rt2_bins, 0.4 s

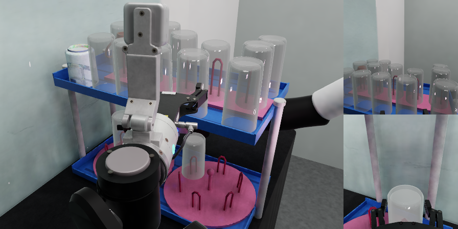R 733 -68 129, 91 42 0, 42 -91 -1, 71. L 397 181 421, 34 -94 0, -94 -34 0, 71. Camera 165 589 631, 44 -75 -49, -86 -50 0

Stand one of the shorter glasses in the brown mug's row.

0 128 128 128 128 128 128 11 128 128 128 128 128 128 0
